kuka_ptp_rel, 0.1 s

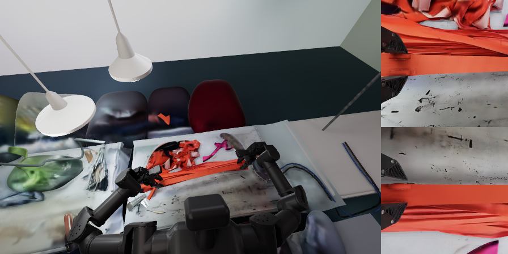R joints -37 -53 30 -87 15 7 95, 476 -325 99, -6 26 -96, 98 19 -1, 36. L joints -15 71 -21 -130 15 49 -64, 365 238 107, 8 -46 -89, -98 -19 1, 37. Camera -41 45 1209, 62 -2 -78, -4 -100 -1

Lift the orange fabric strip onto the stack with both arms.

R: PTP_REL {A1 -2.92, A2 1.16, A3 3.87, A4 2.75, A5 -0.95, A6 0.16, A7 -2.06}
R: GRIP(19.9)
L: PTP_REL {A1 -2.63, A2 -1.68, A3 -1.99, A4 5.15, A5 -2.17, A6 -3.42, A7 -1.85}
L: GRIP(19.8)
